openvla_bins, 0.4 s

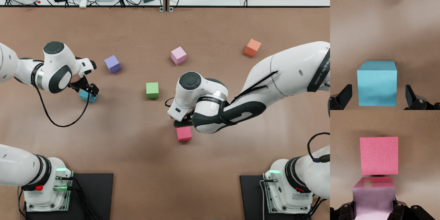R 86 30 1018, 1 36 93, -99 14 -4, 55. L -390 -83 1075, 0 38 92, 96 26 -11, 89. Camera 1022, 0 -36 -93

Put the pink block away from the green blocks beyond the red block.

129 136 128 128 128 128 42 128 128 128 128 128 128 255
